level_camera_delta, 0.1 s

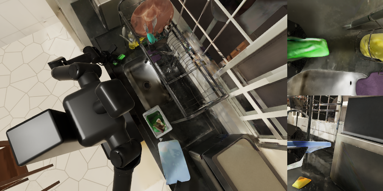R 226 1059 -324, 39 22 89, 9 96 -28, 11. L -230 1275 663, 41 84 35, 65 0 -76, 37. Camera 1310, 0 97 24, 100 0 0

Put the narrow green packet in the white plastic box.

R500500500500500500489 L498456502501500500463
